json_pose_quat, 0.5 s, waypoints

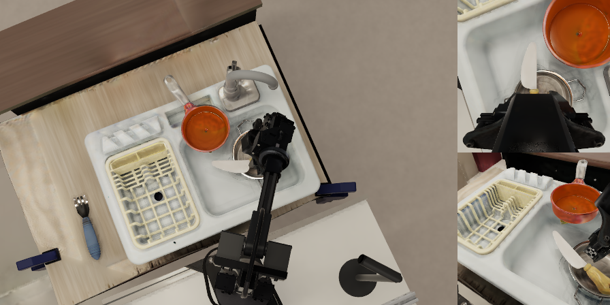R 217 -119 111, -1 30 -95, 94 -33 -11, 35. Camera 30 12 1444, 15 -7 -99, -41 -91 0
{"arm": {"position": [0.217, -0.119, 0.111], "rotation": [0.127, -0.813, -0.563, -0.082], "gripper": 0.035}}

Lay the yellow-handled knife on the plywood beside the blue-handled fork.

{"arm": {"position": [0.210, -0.126, 0.053], "rotation": [0.131, -0.811, -0.565, -0.080], "gripper": 0.036}}
